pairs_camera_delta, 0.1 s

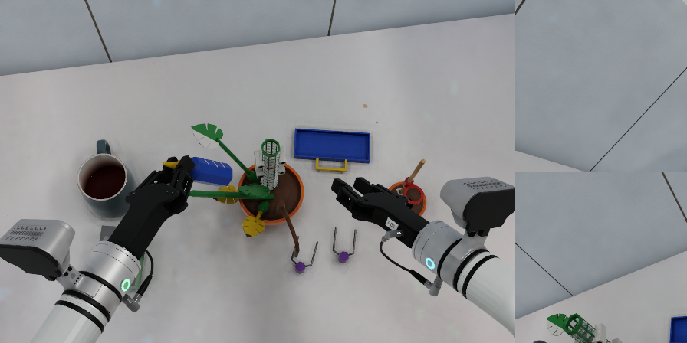R 127 21 883, -56 -45 70, 79 -4 61, 36. L -97 -6 808, 42 -73 54, 76 -5 -65, 18. Camera 1030, 0 -35 -94

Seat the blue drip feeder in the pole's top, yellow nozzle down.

R: position x=-11 y=-2 z=-6 rotation rx=-2.0 ry=-8.8 rz=+2.2 grip=+1 | L: position x=+1 y=+15 z=-6 rotation rx=+0.5 ry=+8.5 rz=-6.5 grip=-18
